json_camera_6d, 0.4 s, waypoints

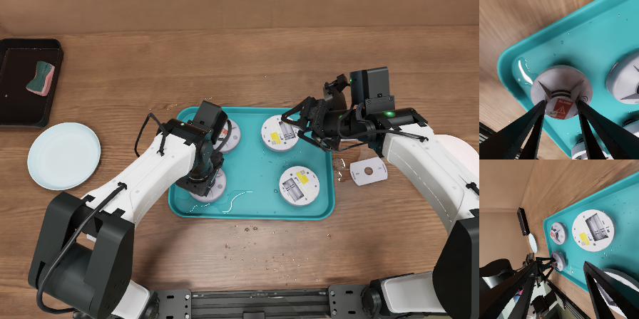R 119 -74 722, -71 -3 70, 62 43 65, 67. L -82 46 779, 3 32 95, 41 -87 28, 46. Camera 809, -1 -33 -94
{"right": {"position": [0.119, -0.074, 0.722], "rotation": [0.316, -0.904, 0.287, 0.625, 0.426, 0.654], "gripper": 0.067}, "left": {"position": [-0.082, 0.046, 0.779], "rotation": [-0.912, -0.378, 0.156, 0.408, -0.870, 0.276], "gripper": 0.046}}

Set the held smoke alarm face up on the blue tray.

{"right": {"position": [0.087, -0.096, 0.758], "rotation": [-0.192, -0.942, 0.275, 0.969, -0.139, 0.202], "gripper": 0.067}, "left": {"position": [-0.083, 0.052, 0.790], "rotation": [-0.915, -0.375, 0.145, 0.402, -0.862, 0.307], "gripper": 0.001}}
